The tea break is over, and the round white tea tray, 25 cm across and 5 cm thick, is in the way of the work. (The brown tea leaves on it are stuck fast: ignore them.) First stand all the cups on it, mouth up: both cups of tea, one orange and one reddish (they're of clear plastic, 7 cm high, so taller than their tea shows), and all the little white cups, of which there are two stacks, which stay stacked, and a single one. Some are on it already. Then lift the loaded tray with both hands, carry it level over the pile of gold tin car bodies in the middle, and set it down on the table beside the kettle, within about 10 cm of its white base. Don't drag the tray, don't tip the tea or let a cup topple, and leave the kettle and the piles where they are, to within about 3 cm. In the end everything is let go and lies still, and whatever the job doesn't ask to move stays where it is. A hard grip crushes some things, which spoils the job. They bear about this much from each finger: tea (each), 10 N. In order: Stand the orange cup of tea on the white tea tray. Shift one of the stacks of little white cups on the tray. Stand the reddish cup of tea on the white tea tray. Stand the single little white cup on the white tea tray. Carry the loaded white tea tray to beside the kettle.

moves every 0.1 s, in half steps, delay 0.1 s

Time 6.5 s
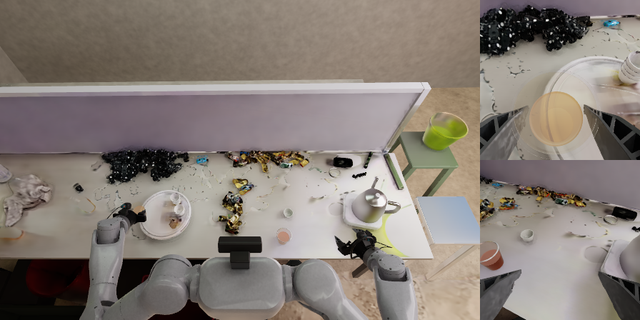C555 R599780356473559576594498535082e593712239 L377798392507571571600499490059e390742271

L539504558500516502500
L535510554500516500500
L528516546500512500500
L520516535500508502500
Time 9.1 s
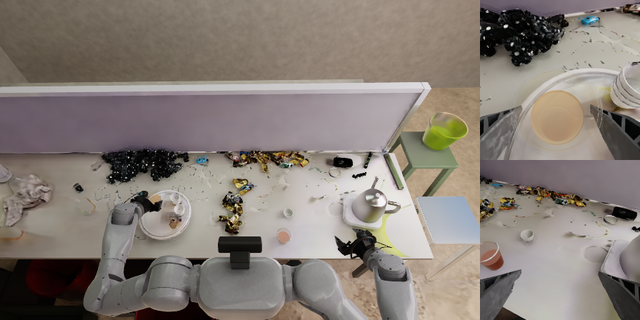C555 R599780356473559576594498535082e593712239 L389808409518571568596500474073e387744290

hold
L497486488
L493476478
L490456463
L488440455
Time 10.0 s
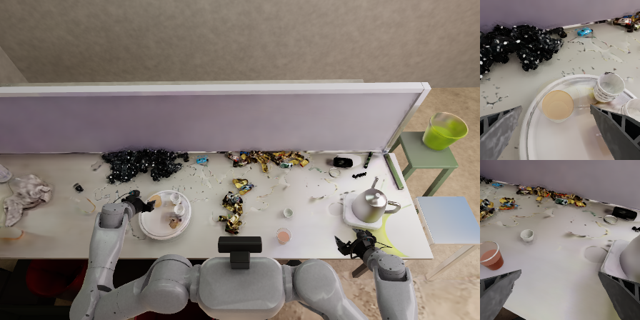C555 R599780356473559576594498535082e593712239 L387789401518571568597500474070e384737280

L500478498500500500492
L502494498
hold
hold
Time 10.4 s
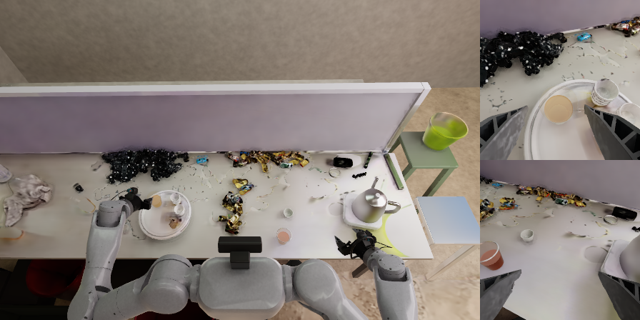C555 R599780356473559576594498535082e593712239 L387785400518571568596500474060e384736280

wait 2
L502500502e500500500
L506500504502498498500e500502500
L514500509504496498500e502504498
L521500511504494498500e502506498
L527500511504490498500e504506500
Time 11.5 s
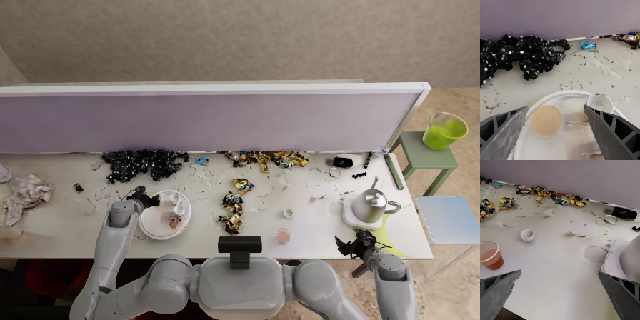C555 R599780356473559576594498535082e593712239 L394785404511568572599499486060e384737279

L550508493496488496500e506512500
L551508489496488498500e506510500
L551512483494488498500e506510500
L553514475490488497500e506512502
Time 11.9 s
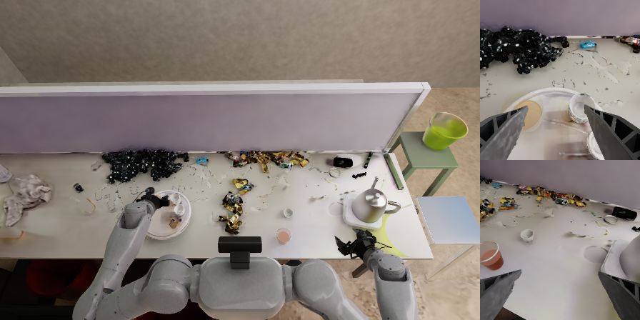C555 R599780356473559576594498535082e593712239 L403787402504570571600497497060e386740279

L552512469488490499500e506512502
L552510467490492499500e506512500
L548510464490494499500e506510500
L544510462488496501500e506510500
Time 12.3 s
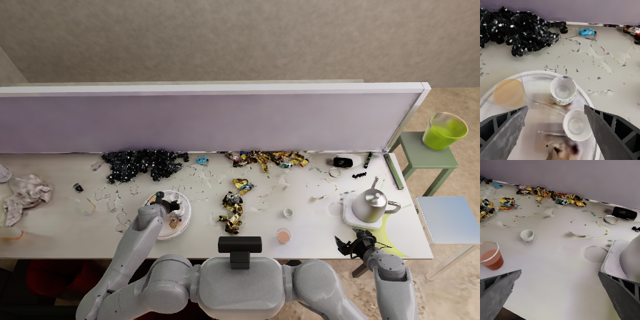C555 R599780356473559576594498535082e593712239 L413790395499576565600497505060e387742280

L538508464490496501500e506508502
L534504470492498502500e504508500
L525504473492500502500e504506502
L519502481494500502500e502504502
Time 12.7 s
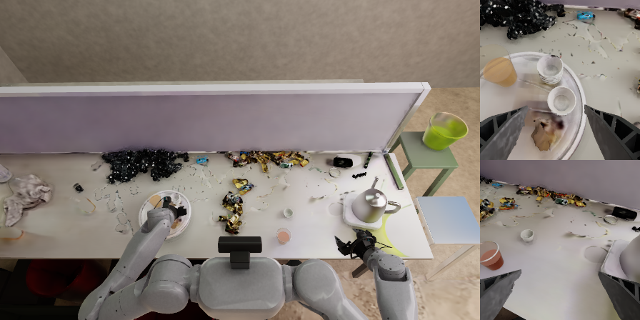C555 R599780356473559576594498535082e593712239 L419792388496581559600499508060e388743280

L513502489e502504502
L508500496e502502500
hold
hold
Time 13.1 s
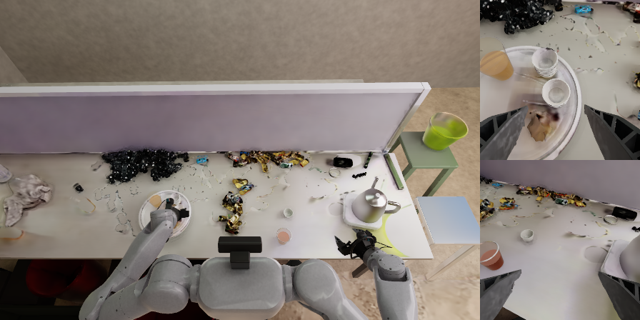C555 R599780356473559576594498535082e593712239 L421792386495582557600500508060e388744280

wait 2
L500516508
L499534516
L497554522e486488529
L497562528e488490535
L491552524
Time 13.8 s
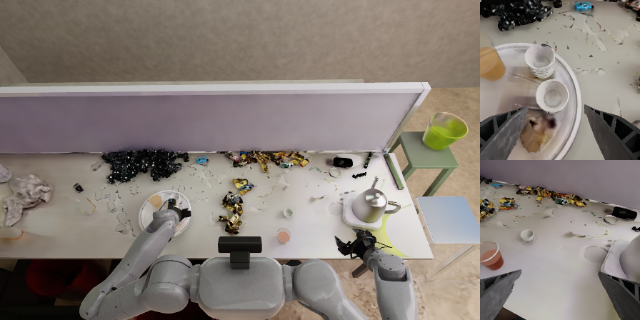C555 R599780356473559576594498535082e593712239 L422799389496581558600499509060e388744283

L495544524
L497538526
L497528520
L497522516e499500518
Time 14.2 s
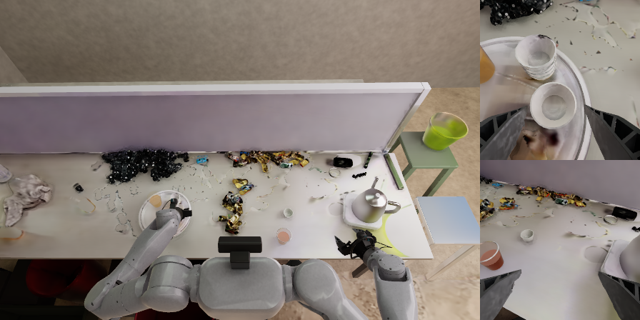C555 R599780356473559576594498535082e593712239 L421808394495582557600500508060e389746288

L497520516e497498518
L493514510
L496506504500500500494
L498502502500500500494
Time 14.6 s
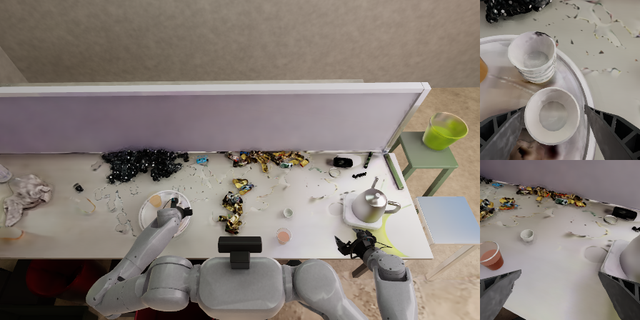C555 R599780356473559576594498535082e593712239 L421811396495582557600500508059e389746290

L496502500500500500488
L496502500500500500488
L496502500498500502488
L496500500500500500488
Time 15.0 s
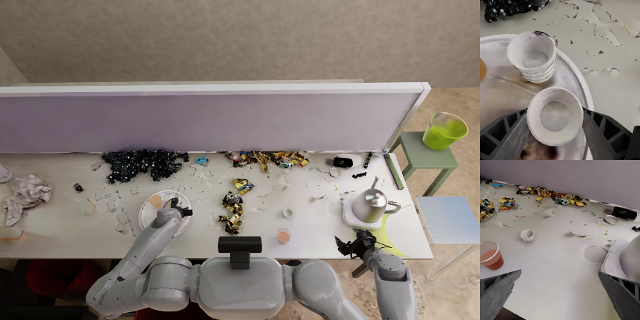C555 R599780356473559576594498535082e593712239 L421811396495582557600500508044e389746290

L500500502500500500488
L498500500500500502494
L500500500500500500494
L502490500500500500494
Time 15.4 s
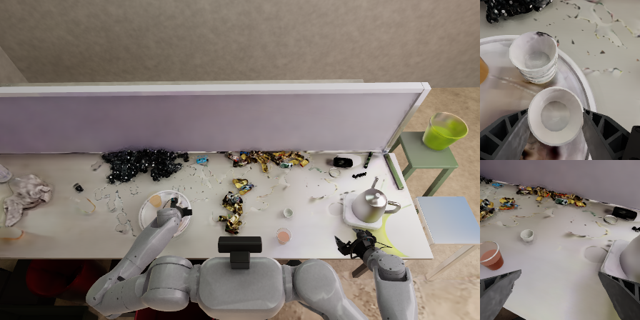C555 R599780356473559576594498535082e593712239 L420811396495582557600500508043e388746290

L502480500500500500504
L500474502
L500476500
L500486500
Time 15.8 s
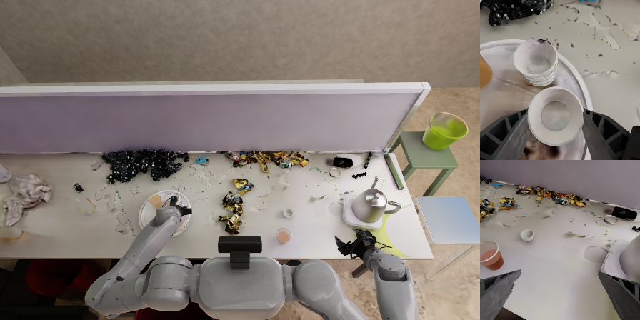C555 R599780356473559576594498535082e593712239 L420808396495582557600500508043e388745290

L502494500e494490504
Le494492504
hold
hold
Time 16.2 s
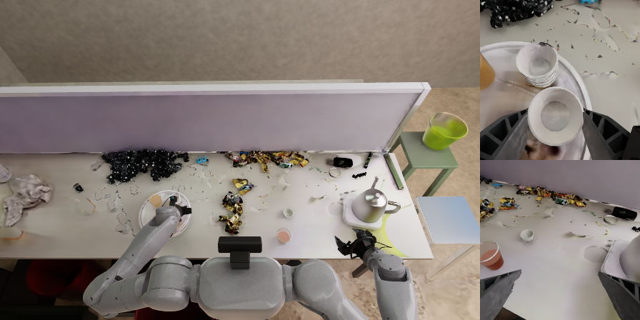C555 R599780356473559576594498535082e593712239 L420807396495582557600500508043e387744291

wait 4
L492484500
L486470499
L458472498
L440486495500502500500
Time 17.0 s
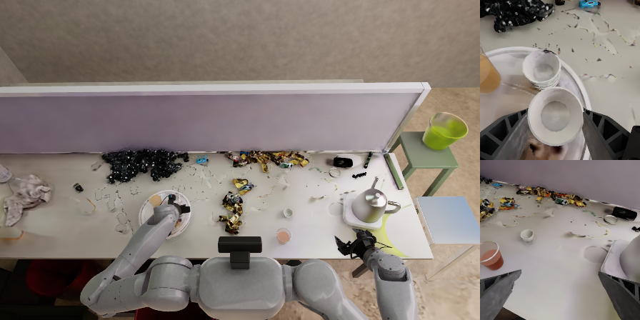C555 R599780356473559576594498535082e593712239 L419803396496582557600500508043e385741290

L440494493e470442490
L450512493e482460493
L462524494
L468528494
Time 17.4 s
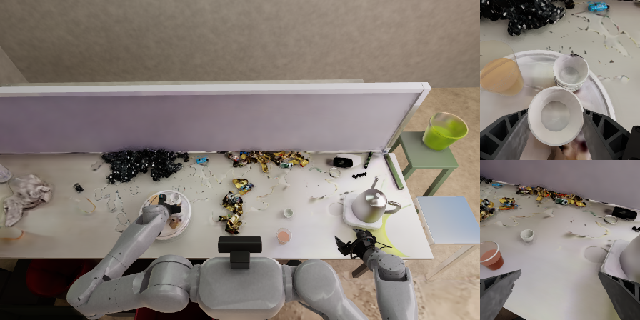C555 R599780356473559576594498535082e593712239 L409804395497582557600499507043e381732288

L474522497500500500500
L480518497
L486518497
L492516500
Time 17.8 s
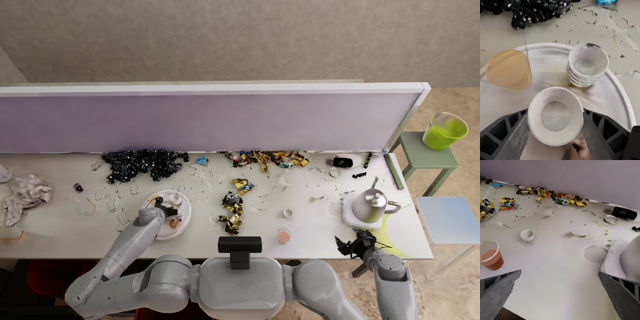C555 R599780356473559576594498535082e593712239 L405807395497582558600500506043e380731288

L498514498
L498512500
L498514500
L498514500
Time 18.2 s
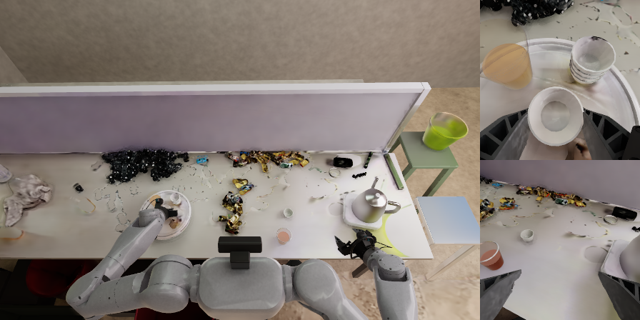C555 R599780356473559576594498535082e593712239 L405810395497582557600500506043e381732288

L498510500
L498504502
hold
hold
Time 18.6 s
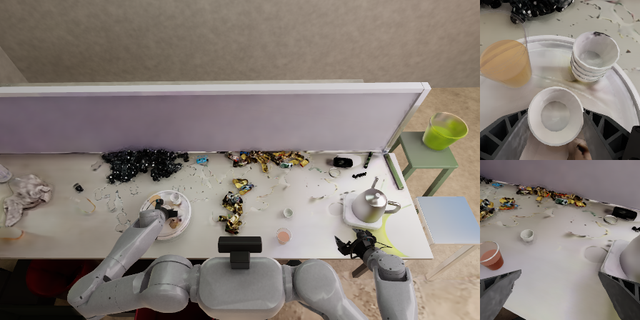C555 R599780356473559576594498535082e593712239 L405811395497582557600500507043e381733288

hold
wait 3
L500500500500502500517
L500500500500502500517
L498500498500500502511
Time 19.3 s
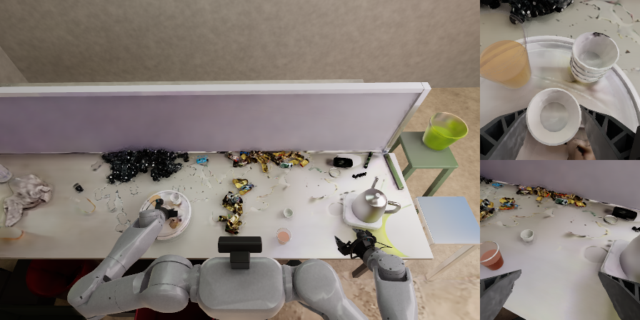C555 R599780356473559576594498535082e593712239 L405811395497582558600499506053e381733288

hold
hold
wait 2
L503486490
L503472480
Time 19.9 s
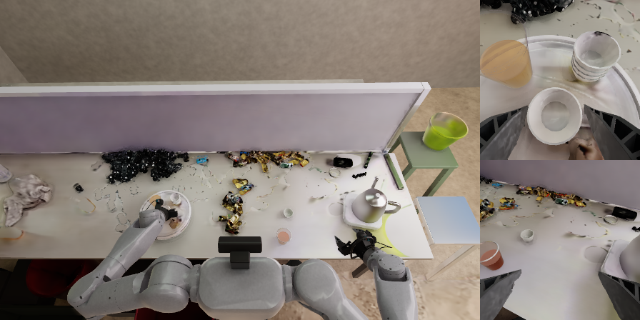C555 R599780356473559576594498535082e593712239 L405811394497582557600500506059e381732287

L499448472
L500432464
L499422474
L499422484
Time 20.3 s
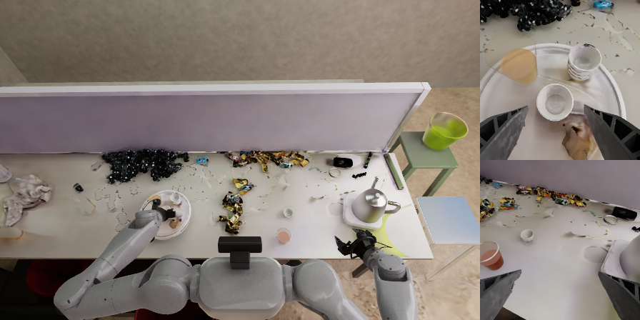C555 R599780356473559576594498535082e593712239 L405799389497582558600500506059e378723283

L498434496500498500514
L500450500502498498514
L500474500502500500508
L498492500
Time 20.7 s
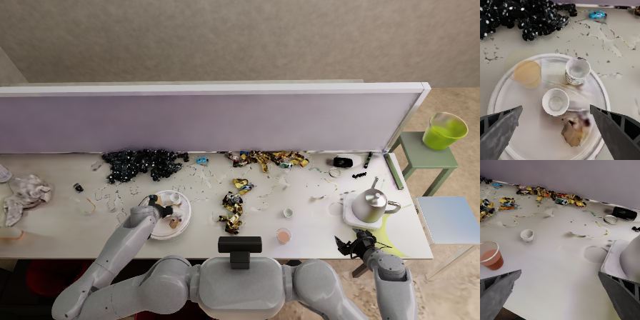C555 R599780356473559576594498535082e593712239 L405788387497582557600500506072e379723279

hold
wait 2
L500500502e500502500
L502504504500502498500e502506498
L508508506502504496500e506516496
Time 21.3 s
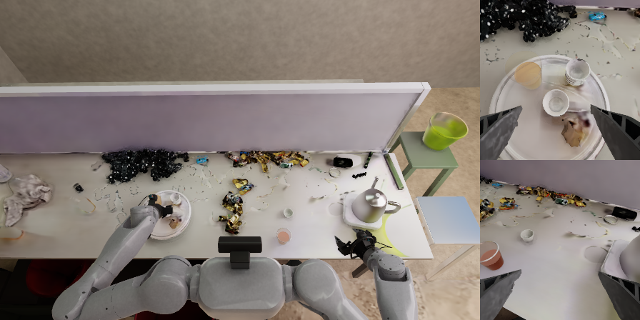C555 R599780356473559576594498535082e593712239 L405787388497582558600500505073e379724278

L512516509506504494500e510524493
L524522509506508492500e513532491
L534528510507510490500e516540493
L545530514509514488500e520548495
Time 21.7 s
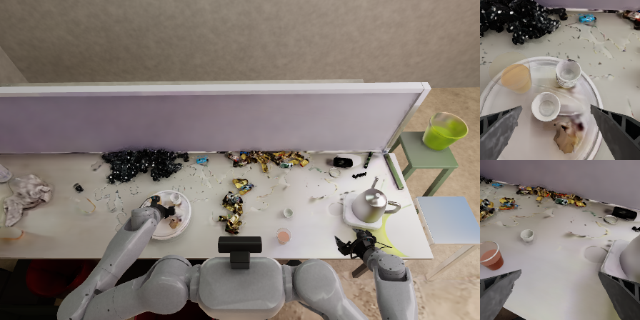C555 R599780356473559576594498535082e593712239 L409791389503579561600496500073e381729277

L559532515509518486500e526554499
L575534514507522486500e530558504
L595536513507526486500e533562512
L615536514509530484500e539564518
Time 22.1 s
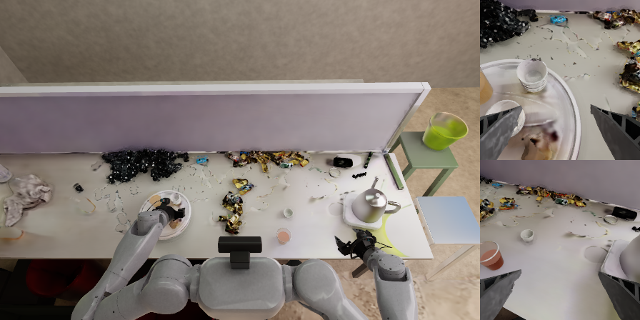C555 R599780356473559576594498535082e593712239 L423797392519575564598489484073e387740277

L634532509509536484500e543566524
L650526504507540484500e548566533
L664520499507544486500e552564543
L675512493509548488500e553558549
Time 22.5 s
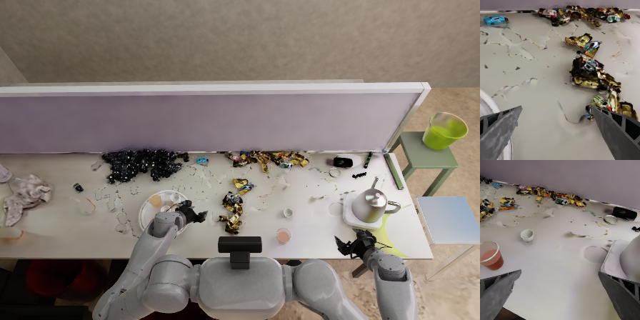C555 R599780356473559576594498535082e593712239 L451804392543568559588481456073e395753282

L681504482509552490500e555552555
L680498473508554492500e559546561
L674492463508556496500e559540563
L663488457510556501500e559532565
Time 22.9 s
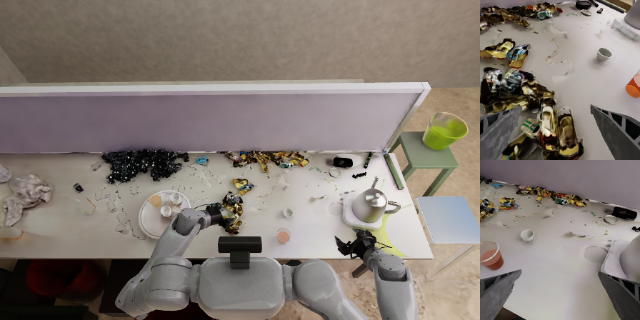C555 R599780356473559576594498535082e593712239 L491805386568562538560482422073e408764295

L649486452510554503500e557524565
L631488449510552507500e555518563
L613488448512548509500e553512559
L595490451511544511500e547506555
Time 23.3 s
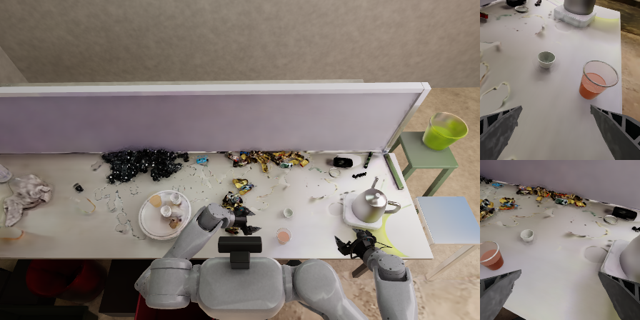C555 R599780356473559576594498535082e593712239 L515803376575564518531489406073e418768305

L577494454509538511500e542502548
L560494461509532511500e536498542
L544498468507526510500e528498534
L531498480506518506500e521498525
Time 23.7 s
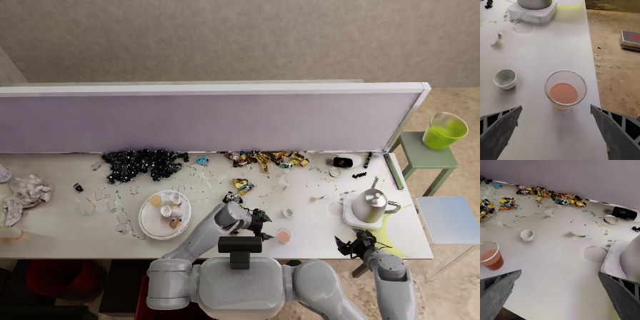C555 R599780356473559576594498535082e593712239 L530802367572569503506498400073e426769314

L517500489504510504500e511498515
L506502496e506498508
hold
hold
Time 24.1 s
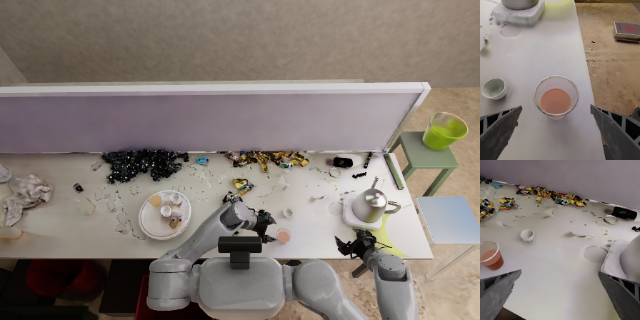C555 R599780356473559576594498535082e593712239 L533802365571571500500500400073e428769317

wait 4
L506516500
L512534501
L520554499
L528564497
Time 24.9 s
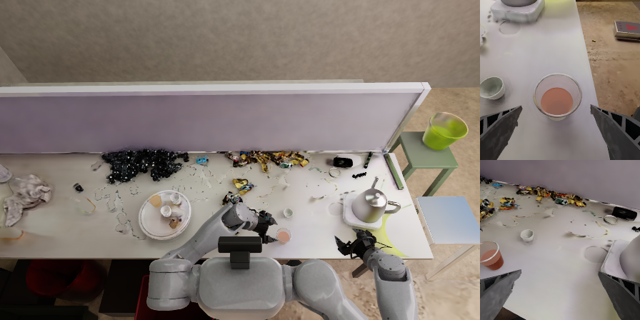C555 R599780356473559576594498535082e593712239 L534807366571571500500501400073e430769317

L524550497
L526538497
L532536500
L530532498
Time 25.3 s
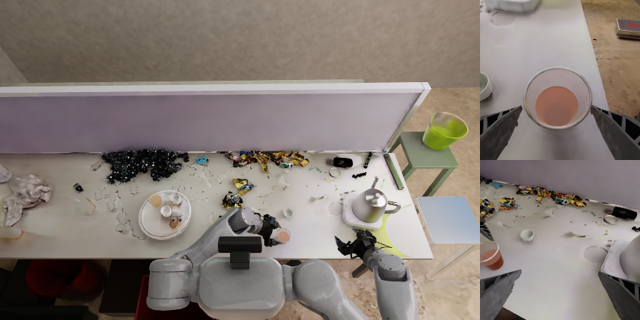C555 R599780356473559576594498535082e593712239 L540816366571571500500500400073e435770316

L522524497
L512512499500500500495
L504502500500500500495
L500500502500500500495
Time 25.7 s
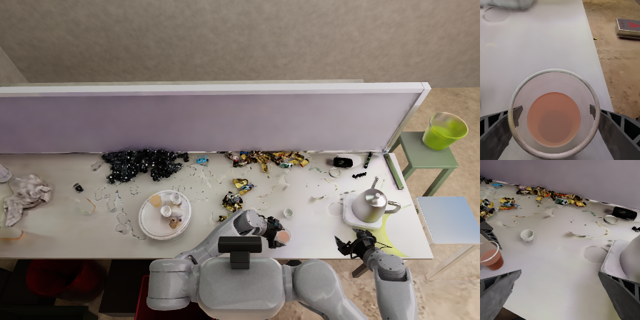C555 R599780356473559576594498535082e593712239 L544820365571571500499500400070e439771316

L500500502500500500495
L500500500500500500495
L500500500500500500495
L500500500500500500495
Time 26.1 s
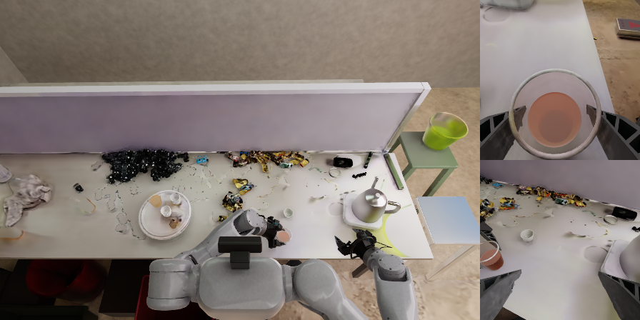C555 R599780356473559576594498535082e593712239 L544820365571571500500500400064e439771316

L500500500500500500495
L500500500500500500495
hold
hold
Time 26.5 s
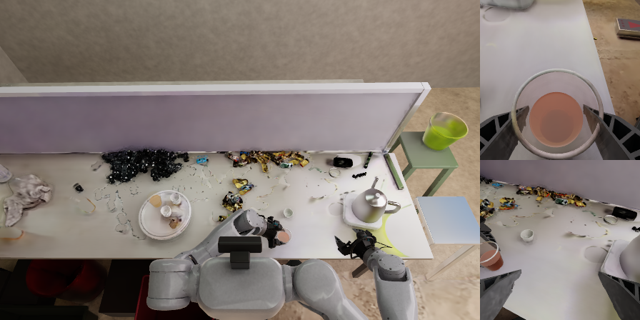C555 R599780356473559576594498535082e593712239 L544820365571571500500500400058e439771316

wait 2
L500478500
L500456500
L502440504
L500440504
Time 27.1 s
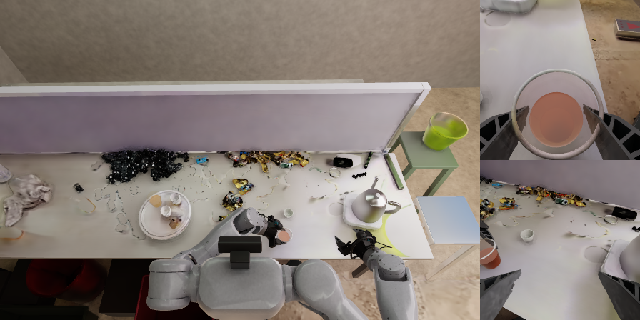C555 R599780356473559576594498535082e593712239 L544815365570571499499499400057e439771317

L500462504
L500484504
hold
hold
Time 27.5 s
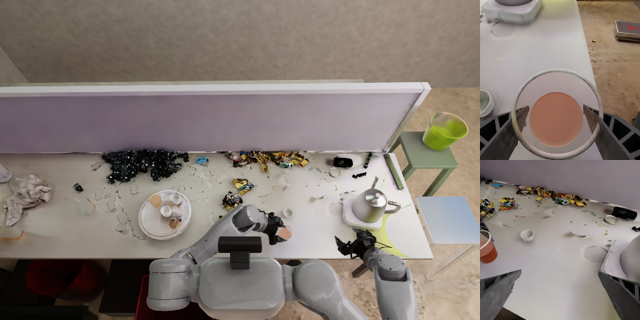C555 R599780356473559576594498535082e593712239 L544809365570571500499500400057e437770318

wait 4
L488478501500498500500
L478456503500496500500
L458456506502492498500
L440466507502488498500
L430476504500486500500
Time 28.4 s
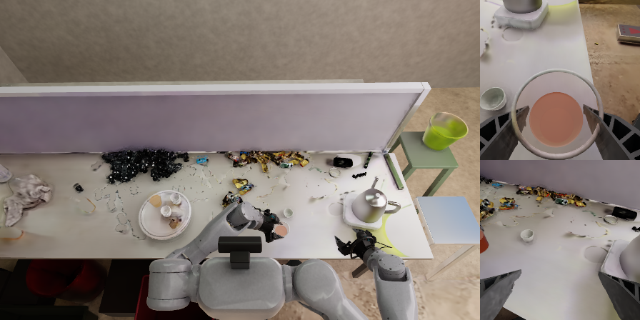C555 R599780356473559576594498535082e593712239 L537802366571571503504500400057e433769317

L456484502500492500500
L454492502500492500500
L438494503500488500500
L426494506500484502500
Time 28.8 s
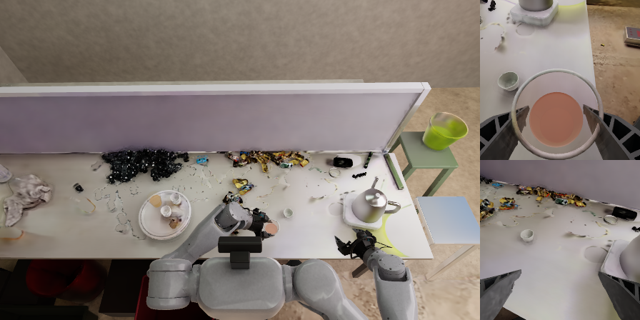C555 R599780356473559576594498535082e593712239 L526798367571570508511500401057e425769312

L450496501500490502500
L450498501500490500500e480500463
L438498505498488500500e474498453
L426500506498486500500
